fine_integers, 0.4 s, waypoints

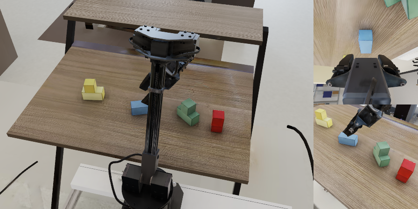R 288 78 67, -22 59 -78, -94 -35 0, 50. Camera -321 -91 646, 69 16 -70, 22 -97 0
28760,7772,6688,-21758,15098,7651,4951

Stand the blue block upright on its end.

28758,7785,2585,-21826,14960,7776,5049
